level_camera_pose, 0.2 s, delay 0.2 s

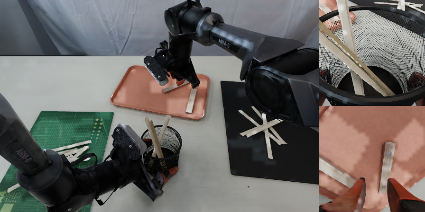R 47 403 508, 1 95 31, -53 -25 81, 21. L -5 447 268, 72 42 56, 61 0 -79, 86. Camera 483, -1 72 70, 100 1 0
R512601377501595531447475581021 L499612317572542556561500421086

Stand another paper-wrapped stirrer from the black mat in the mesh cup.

R539600356504599511446493584020 L499612317572542556561500421079
